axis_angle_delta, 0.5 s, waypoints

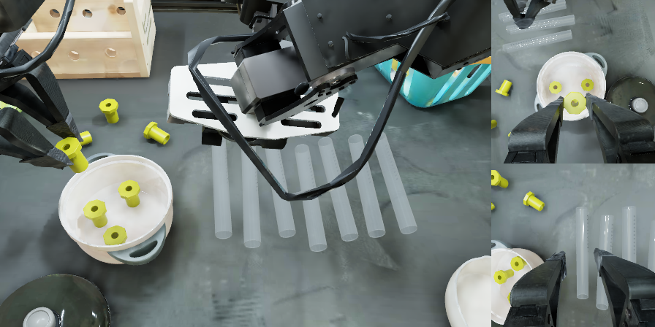R 39 12 88, 45 26 -85, 11 -97 -23, 27. L -23 156 139, -5 -59 -81, -100 9 0, 20. Camera -266 1 426, 62 -2 -78, 0 -100 2

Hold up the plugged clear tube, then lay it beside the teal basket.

right position: 0.1 0.5 0.2; rotation: 0.02 -0.57 -0.82 1.8; gripper: 2.7
left rotation: 0.38 -0.67 -0.63 0.1; gripper: 0.0
